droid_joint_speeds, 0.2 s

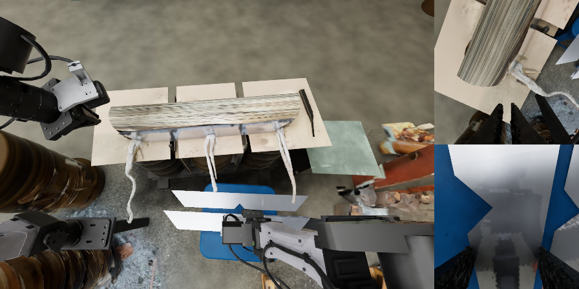R joints 91 130 51 -12 2 5, 8 -111 368, 5 -2 -100, 100 -8 5, 59. L joints -20 75 71 -68 6 40, 254 287 704, 25 -21 -95, -86 -49 -12, 10. Camera 57 3 1065, 35 0 -94, -1 -100 0

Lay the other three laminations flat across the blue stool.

[0.36, -0.11, 0.09, -0.12, 0.00, 0.40, 0.41, 0.00, 0.00, 0.00, 0.00, 0.00, 0.00, 0.89]
